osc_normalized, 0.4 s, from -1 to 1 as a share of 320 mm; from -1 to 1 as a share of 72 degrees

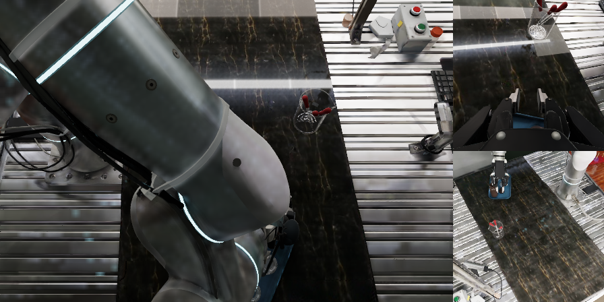R 465 -152 129, 33 57 -75, 94 -25 22, 27. Camera 374 -344 837, -1 37 -93, 100 0 -1

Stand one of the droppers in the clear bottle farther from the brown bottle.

[0.178, 0.253, 0.016, -0.222, -0.009, 0.531, 0.45]
